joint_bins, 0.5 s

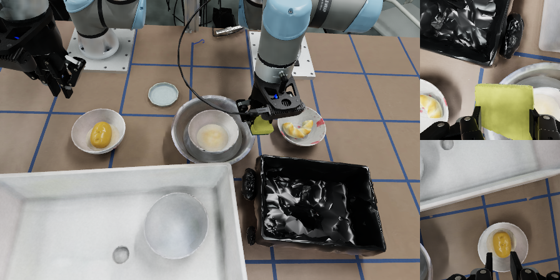R joints 90 -92 91 -94 -93 9, 502 -256 351, 7 -5 -100, -16 -99 4, 23. L joints -99 -92 -107 -66 95 -18, 483 186 221, 4 6 -100, 19 -98 -5, 48. Camera 870 18 798, -50 6 -86, 1 100 6

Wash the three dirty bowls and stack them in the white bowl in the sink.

128 128 128 128 128 128 66 181 140 146 93 124 56 21
